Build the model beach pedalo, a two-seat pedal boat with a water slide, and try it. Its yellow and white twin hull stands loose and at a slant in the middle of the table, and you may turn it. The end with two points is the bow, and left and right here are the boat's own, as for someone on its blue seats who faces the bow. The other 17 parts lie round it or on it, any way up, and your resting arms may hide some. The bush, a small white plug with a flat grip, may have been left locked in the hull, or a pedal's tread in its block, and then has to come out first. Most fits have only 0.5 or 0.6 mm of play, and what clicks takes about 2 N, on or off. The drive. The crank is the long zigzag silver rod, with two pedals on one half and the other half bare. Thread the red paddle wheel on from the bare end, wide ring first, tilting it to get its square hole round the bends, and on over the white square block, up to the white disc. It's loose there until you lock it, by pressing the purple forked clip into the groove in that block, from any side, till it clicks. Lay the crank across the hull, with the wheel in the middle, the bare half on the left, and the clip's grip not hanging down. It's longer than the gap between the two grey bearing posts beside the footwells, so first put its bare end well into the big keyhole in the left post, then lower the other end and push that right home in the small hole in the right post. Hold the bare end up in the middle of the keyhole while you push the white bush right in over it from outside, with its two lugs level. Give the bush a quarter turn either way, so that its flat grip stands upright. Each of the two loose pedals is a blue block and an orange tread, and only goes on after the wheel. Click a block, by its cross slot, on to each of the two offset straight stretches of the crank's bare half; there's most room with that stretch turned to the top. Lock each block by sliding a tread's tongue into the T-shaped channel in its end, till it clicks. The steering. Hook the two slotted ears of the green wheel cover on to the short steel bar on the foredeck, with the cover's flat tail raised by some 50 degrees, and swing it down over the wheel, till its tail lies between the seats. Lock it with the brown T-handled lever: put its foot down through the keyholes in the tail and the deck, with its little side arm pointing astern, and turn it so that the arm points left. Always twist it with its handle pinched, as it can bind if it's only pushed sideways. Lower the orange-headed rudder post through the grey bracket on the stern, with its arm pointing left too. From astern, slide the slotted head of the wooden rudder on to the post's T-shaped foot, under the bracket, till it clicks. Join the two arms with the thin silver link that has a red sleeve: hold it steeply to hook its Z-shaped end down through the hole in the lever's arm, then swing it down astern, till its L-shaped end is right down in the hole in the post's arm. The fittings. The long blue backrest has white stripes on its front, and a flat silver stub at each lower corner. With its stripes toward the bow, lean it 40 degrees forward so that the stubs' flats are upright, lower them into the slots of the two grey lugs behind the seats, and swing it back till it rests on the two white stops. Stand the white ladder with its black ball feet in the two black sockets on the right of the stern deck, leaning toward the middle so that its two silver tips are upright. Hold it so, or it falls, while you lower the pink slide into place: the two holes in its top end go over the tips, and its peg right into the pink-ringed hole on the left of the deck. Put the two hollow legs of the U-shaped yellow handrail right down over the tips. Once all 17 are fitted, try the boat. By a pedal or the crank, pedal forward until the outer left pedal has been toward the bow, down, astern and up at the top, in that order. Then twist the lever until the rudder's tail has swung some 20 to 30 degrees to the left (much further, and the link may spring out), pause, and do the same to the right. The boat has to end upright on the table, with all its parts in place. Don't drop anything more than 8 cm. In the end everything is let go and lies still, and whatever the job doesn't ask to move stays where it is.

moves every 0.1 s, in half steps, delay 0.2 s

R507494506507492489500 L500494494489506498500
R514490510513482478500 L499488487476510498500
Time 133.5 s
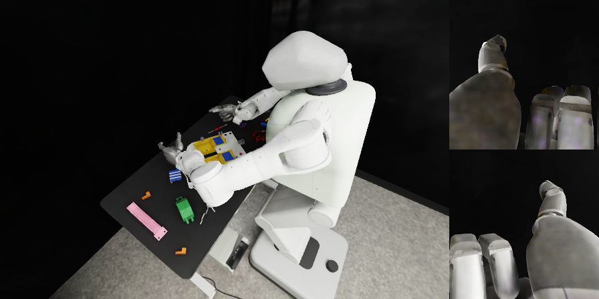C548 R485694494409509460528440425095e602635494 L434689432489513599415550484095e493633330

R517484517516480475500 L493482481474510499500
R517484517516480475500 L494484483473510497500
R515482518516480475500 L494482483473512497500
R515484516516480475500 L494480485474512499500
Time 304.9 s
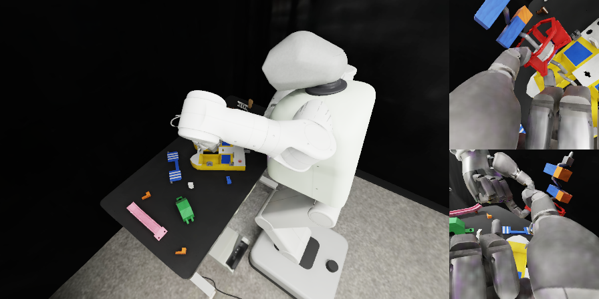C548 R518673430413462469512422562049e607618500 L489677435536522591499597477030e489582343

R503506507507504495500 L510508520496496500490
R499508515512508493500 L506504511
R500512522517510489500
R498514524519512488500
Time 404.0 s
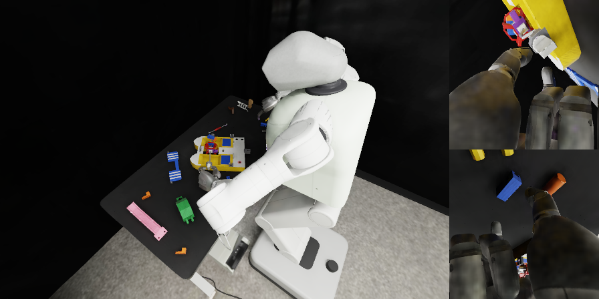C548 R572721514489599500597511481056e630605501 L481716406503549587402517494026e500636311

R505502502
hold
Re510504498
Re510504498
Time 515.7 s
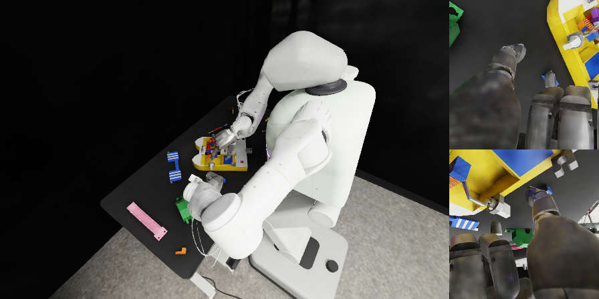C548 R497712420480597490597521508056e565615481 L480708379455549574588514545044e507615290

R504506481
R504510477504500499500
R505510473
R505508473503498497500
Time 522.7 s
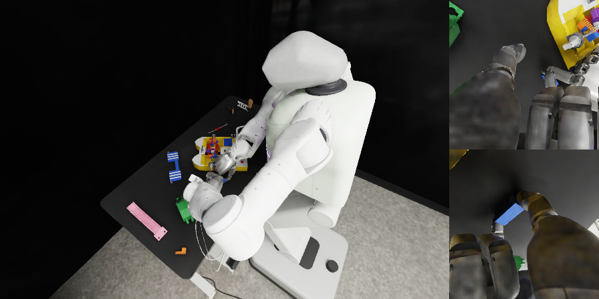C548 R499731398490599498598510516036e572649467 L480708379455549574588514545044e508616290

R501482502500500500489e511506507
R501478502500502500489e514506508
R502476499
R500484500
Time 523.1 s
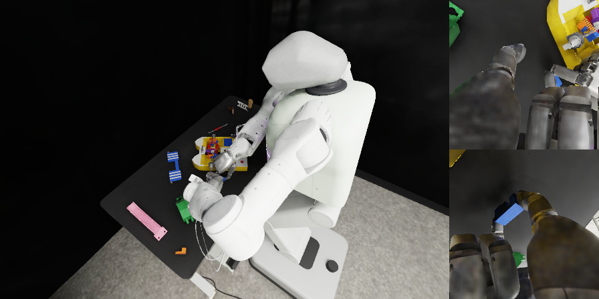C548 R499727399490599498598511516036e572649468 L480708379455549574588514545044e508616290

R499496503
hold
hold
hold
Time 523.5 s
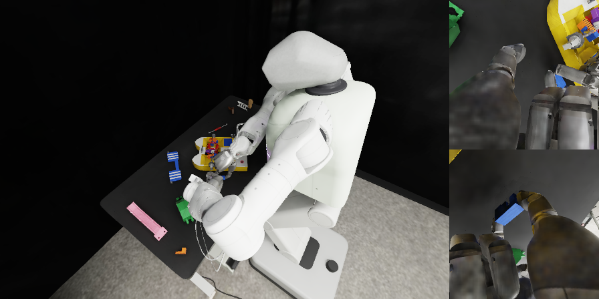C548 R499725399490599498598510515036e573648469 L480708379455549574588514545044e508616290

hold
R505488502 L501500502500502504540
R510478505499502498490 L500500504500502511540
R509476507 L500500506501502513532
R509476507500504500490 L502500506498504511514
R509474507 L502500506498504511507
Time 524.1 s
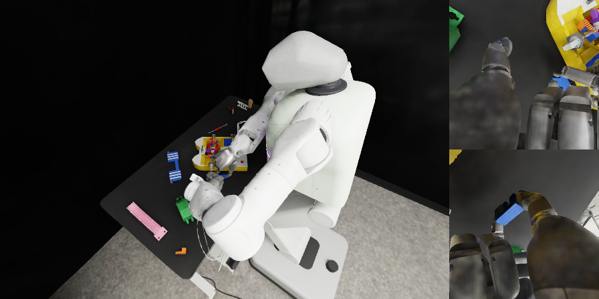C548 R500722399491600498598510514036e574648471 L480708380453547575588518544083e508616289

R511474507501504497490 L501500508501504513500
R507482506e519512506 L500500506501502508500
R499486513e521514505 L502500506499502509500
R496490519499504498490 L502500506499504513500
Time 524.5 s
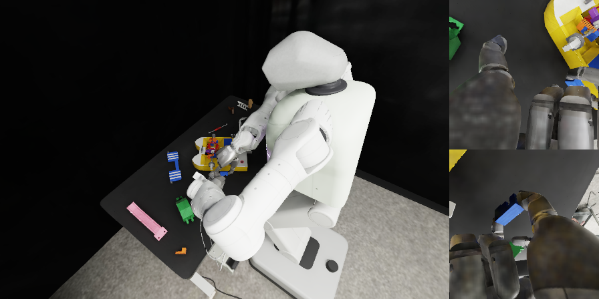C548 R502717400491600499599509512036e576646474 L480708381452544576587525541092e508616289

R490486523 L500500506501504513500
R490484523500504500490 L500500506501502513500
R490484523 L502500506499502513500
R491486521502504499490 L503500507498504511500
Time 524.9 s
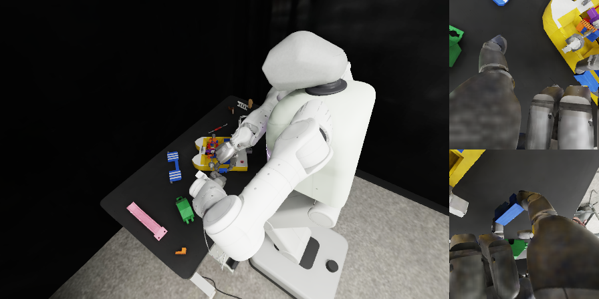C548 R501713405492600498599508509036e578647475 L480708382449540577586534539092e508616290

R493490515e511510500 L502500506501504508500
R489490517499504498490e513512499 L500500506501502508500
R491494521 L500500506500502511500
R485492523500504500490 L503498507499504513500
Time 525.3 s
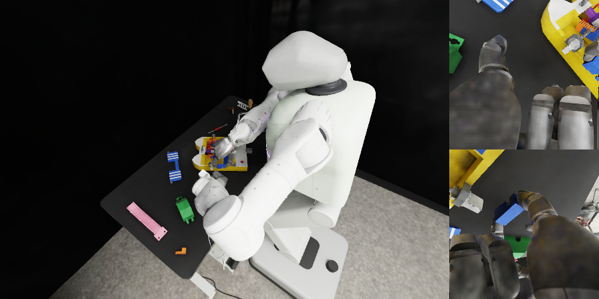C548 R499711408492600499599508507036e579647477 L481708383448537577584539538092e508617290

R485492523 L502500506499504513500
R485492523499502498490 L502500506501504513500
R485490523499504498490 L503500507501504513500
R489492517 L500500506499502509500
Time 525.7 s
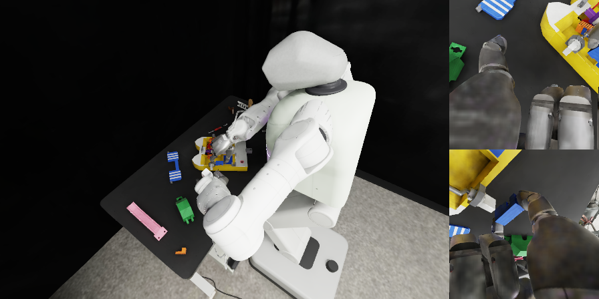C548 R496709413493600499600507505036e580646478 L481708384447532579581547535092e508617290

R487498518 L500500506499502509500
R483498522502502499490 L503498507500504511500
R481498522 L503498507500504511500
R482498520500502500490e499502498 L500500506501504513500
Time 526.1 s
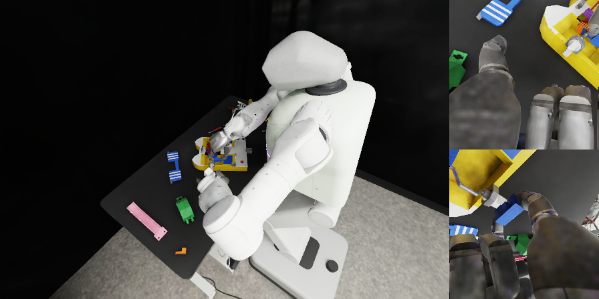C548 R493708417494600499600506503036e579645478 L481708386447529579578553533092e507618290

R482498520e499502498 L503500507501504513500
R482500520499502498490 L503500507501502513500
R485498516 L502498506499502509500
R488506513 L502500506500504511500
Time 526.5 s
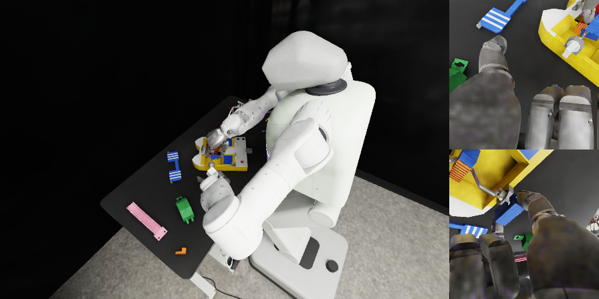C548 R489708422494600499600506501036e579645478 L481708387446524581573560531093e507619291

R486516514 L501500508499504515500
R486520514500502500490 L502500510499504515500
R485518512 L504498509499504515500
R485518512 L503498507499504515500
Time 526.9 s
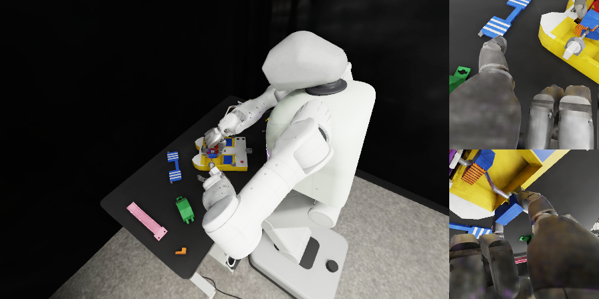C548 R486711425495600499600505500036e577644477 L482708388446520582568567529093e507620291

R492512507 L502498506501504508500
R496504501 L502500512500506517500
L503500518499508532500
L506500521499510537500
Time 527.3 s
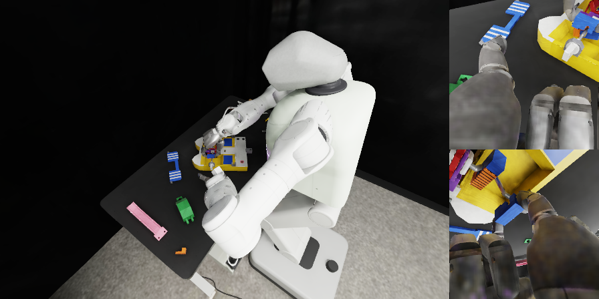C548 R484713427495600499600505500036e577645476 L482708390447514584561575526093e506621293

L506498521499510537500
L506498521499510537500
L506500521499512537500
L506500521499512537500
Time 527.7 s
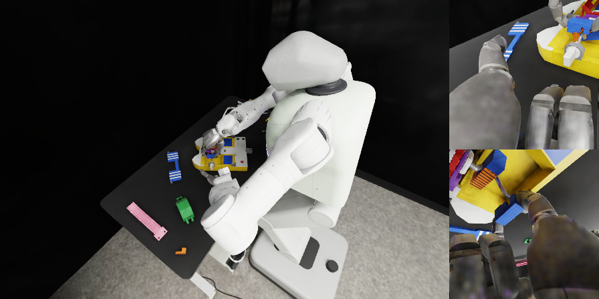C548 R484713427495600499600505500036e576645476 L483708394451501587540589521093e505625296

L506500521499510537500
L508500521499510537500
L507498519498510535500
L505498513500506522500
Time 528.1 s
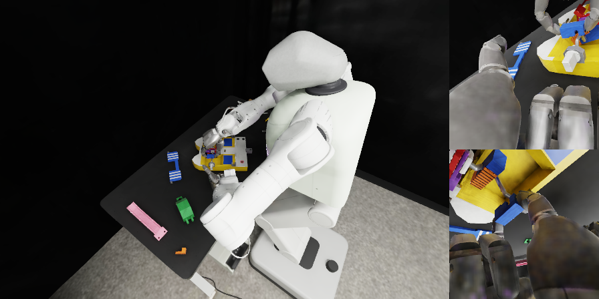C548 R484713427495600499600505500036e576645476 L484708398460490591515597517093e504630300

L502500512499506520500
L503500514498508524500
L505500513500506522500e511524502
L505498513500506522500e516526498
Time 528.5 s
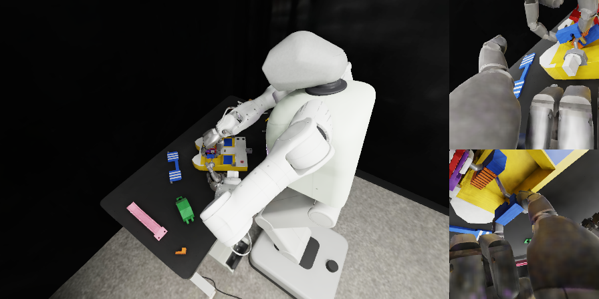C548 R484713427495600499600505500036e576645476 L484708400467485593498599516093e504633302

L505502509499506520500
L504500511501506519500
L504500511500504517500
L504500509499504515500
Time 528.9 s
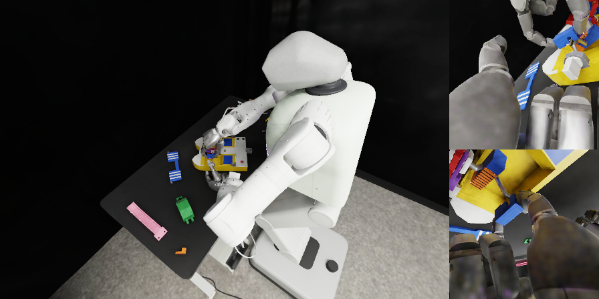C548 R484713427495600499600505500036e576645476 L484708402473481594485598515093e506637303

L503498507499506513500e519518493
L503498507501504513500e522522490
L506504504500502511500
L505500509501504513500
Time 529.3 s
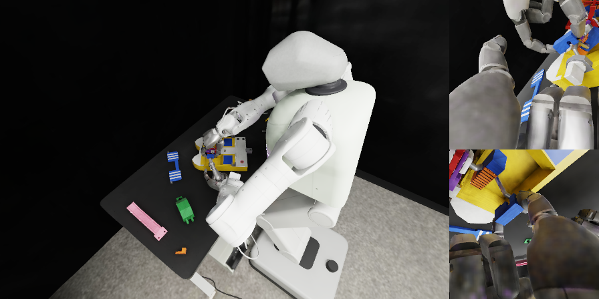C548 R484713427495600499600505500036e576645476 L485708404478479595475595516093e507640304

L503500507500504511500
L502498506500504511500e519518493
L503498507499504513500e524520491
L506504504498504511500
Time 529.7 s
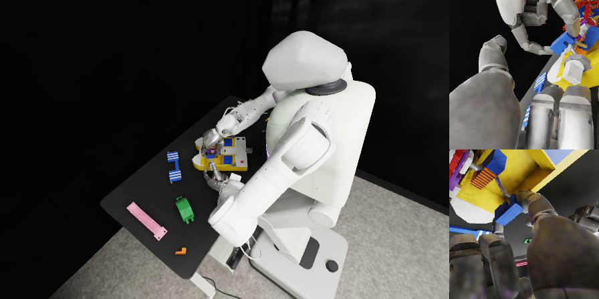C548 R484713427495600499600505500036e576645476 L485707406483477596466592516093e509643304

L503500507501504513500
L503498507501504513500
L504498509501504513500e522520496
L502498506500502506500e522516491
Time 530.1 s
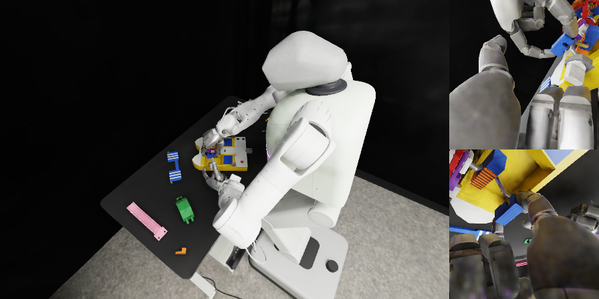C548 R484713427495600499600505500036e576645476 L486708407487477596458589516093e512646304

L506504498
hold
hold
hold
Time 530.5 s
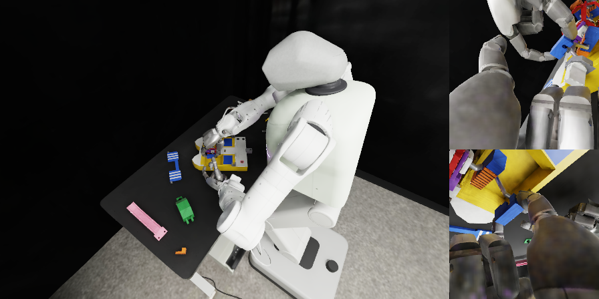C548 R484713427495600499600505500036e576645476 L486708407489476597456588516093e514647303

hold
R501502502503502501490
R501506502
R503508501
R502506499501502502490
R500506500
R501508502
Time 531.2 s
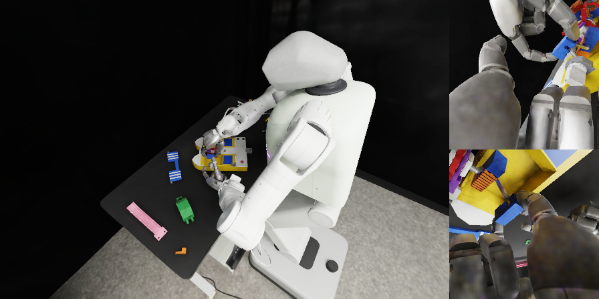C548 R484714427494600500600506499036e577645476 L486708407489476597456588516093e514647303

R500506500
R500506500
R500504500
R500506500
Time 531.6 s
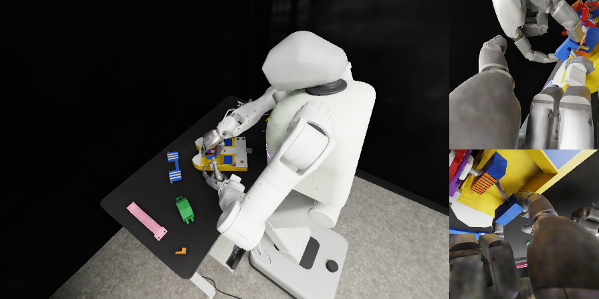C548 R484716427493600500600507499036e577646475 L486708407489476597456588517093e514647303

R500508500
R500508500
R500506500
hold
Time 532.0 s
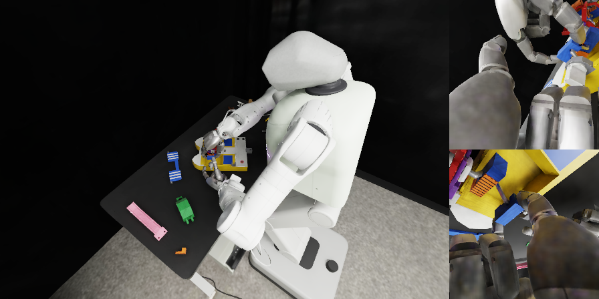C548 R484717427493600500600507499036e577646475 L486708407489476597456588517093e514647303

hold
hold
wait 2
R500502500500500500517
R500502500500500500517
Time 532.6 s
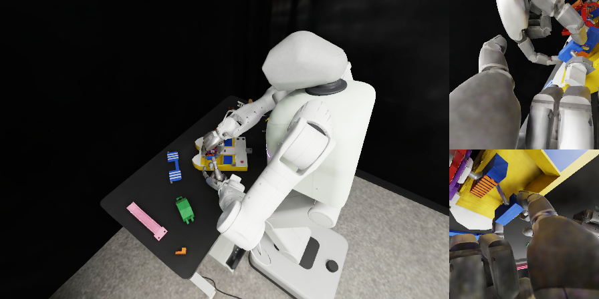C548 R484717427493600500600507499036e577646475 L486708407489476597456588517093e514647303

R500500500500500500510
hold
hold
hold
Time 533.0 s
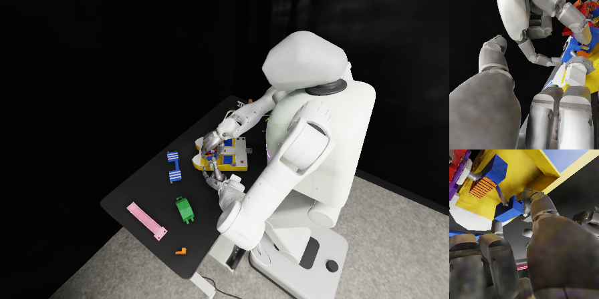C548 R484717427493600500600507499046e577646475 L486708407489476597456588517093e514647303

hold
hold
hold
hold
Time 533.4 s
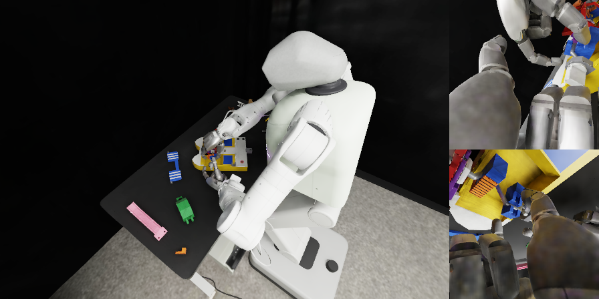C548 R484717427493600500600507499046e577646475 L486708407489476597456588517093e514647303

hold
R500488500
R500476500
R501474502
R501474502
R500472500
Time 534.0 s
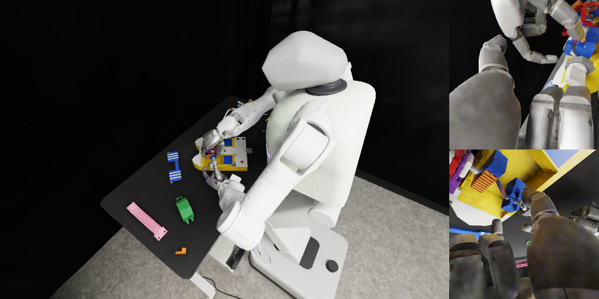C548 R484713427493600500600507499046e577645476 L486708407489476597456588517093e514647303

R500472500
R500486500
hold
hold
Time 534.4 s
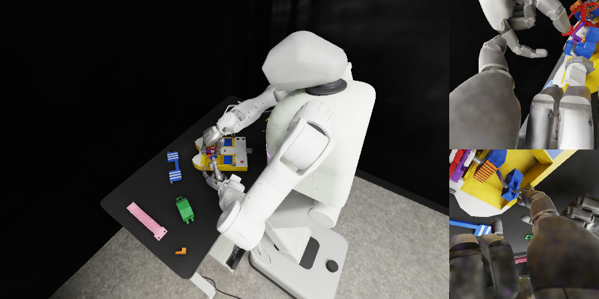C548 R484709427493600500600507499046e577644477 L486708407489476597456588517093e514647303

hold
L498500488504496494460
L495500476510492488460
L496500472511492485470
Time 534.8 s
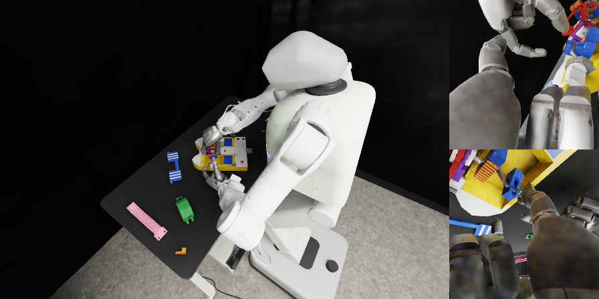C548 R484708427493600500600507499046e577644478 L486708407488476596456588517082e514647303

L495500476510494488490e528508479
L495500476510492488495e534510476
L499504470511490483500
L498500471511492485500
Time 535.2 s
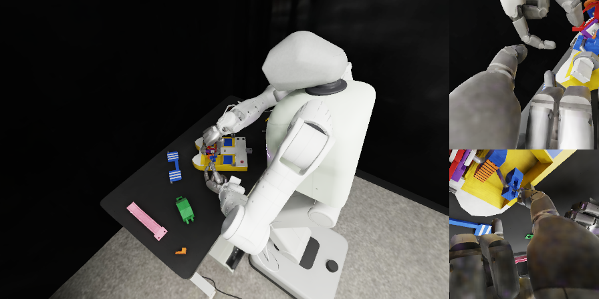C548 R484709427493600500600507499046e577644478 L484708401479469593465591523041e518647299

L497500475510494488500
L495502476510492486500e528504483
L495502474511492485500e533506479
L499504470511492483500
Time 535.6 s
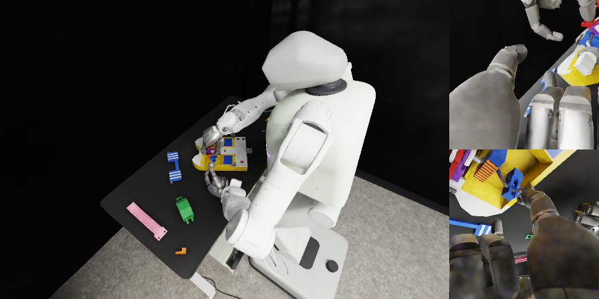C548 R484709427493600500600507499046e577644478 L483707396470464588473592529041e521647296

L496502474510492486500
L497502475510492488500
L496502474511492485500e524500484
L496502472511492485500e526500484
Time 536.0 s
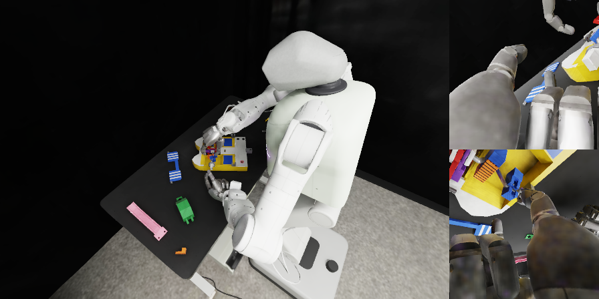C548 R484709427493600500600507499046e577644478 L483708390461460583481592535041e526647293

L499504475510492486500
L497504475510492486500
L496504474510492486500
L496504472511492485500
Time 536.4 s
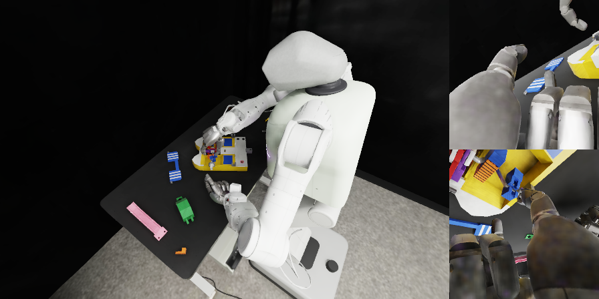C548 R484709427493600500600507499046e577644478 L482708385452459577489590541041e529647290

L495502476510494488500e521500488
L495504476510494488500e522500490
L498508473511492485500
L496506472511490485500
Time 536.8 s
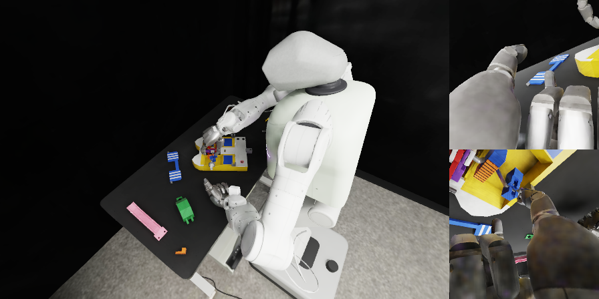C548 R484709427493600500600507499046e577644478 L481708379444458571496587548041e531646288

L497506475510492486500
L497506475510494486500
L495504474510492486500
L496504472511492485500
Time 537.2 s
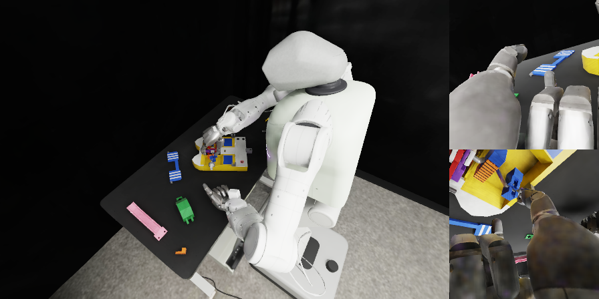C548 R484709427493600500600507499046e577644478 L480710374435459564502583555041e532644287

L497506475510492488500
L495506476510492488500
L495506474511492485500
L496506472511492485500
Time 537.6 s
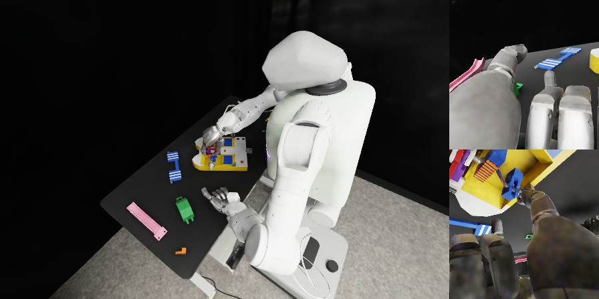C548 R484709427493600500600507499046e577644478 L479711368427461557507578562041e533642285

L496504474510494488500
L496506474510494488500
L495506474510492486500
L495506474511492485500
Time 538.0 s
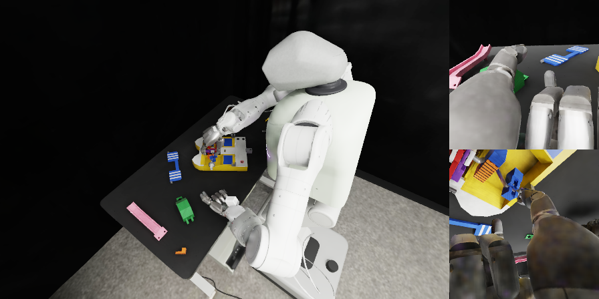C548 R484709427493600500600507499046e577644478 L478712363421465549511572569041e533640284

L497504475510492486500
L496506474510492486500
L496506474511492485500
L496506472511492485500
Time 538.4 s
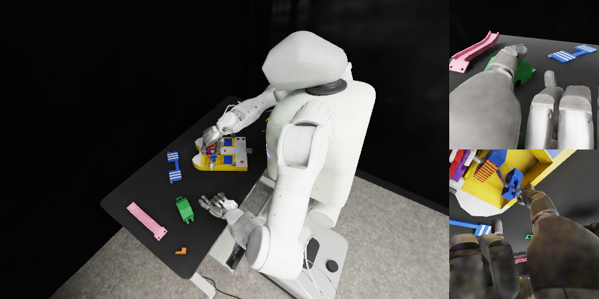C548 R484709427493600500600507499046e577644478 L477713358415470543514566574041e533638282

L495504476510492488500
L495504476510492488500
L496506474510492486500
L496506472510492486500
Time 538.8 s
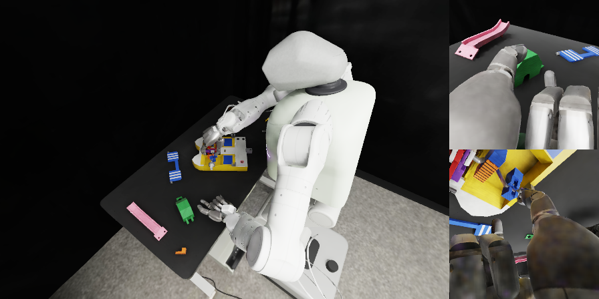C548 R484709427493600500600507499046e577644478 L476714353410476535516558580041e533636281

L497506475510494488500
L497506475510494486500
L496506474511492485500
L496506472511492485500
